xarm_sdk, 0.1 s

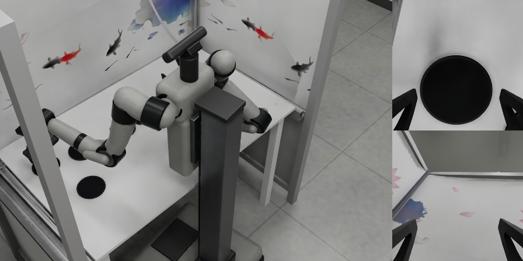R 253 -163 361, 36 35 86, 10 -94 33, 89. L 553 301 63, 32 5 -94, 17 -99 0, 89. Base. Camera -744 968 1573, 42 -55 -72, -79 -61 0
right.set_servo_cartesian([252.8, -162.9, 361.0, 21.1, -22.0, 177.7])
right.set_gripper_position(842)
left.set_servo_cartesian([553.0, 301.3, 63.3, 179.8, -19.1, 9.7])
left.set_gripper_position(844)
base.move(0.0, 0.0, 0.0)

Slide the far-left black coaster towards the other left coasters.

left.set_servo_cartesian([553.1, 301.1, 63.5, 179.7, -19.1, 9.6])
left.set_gripper_position(842)
base.move(7.4, 0.4, 0.1)
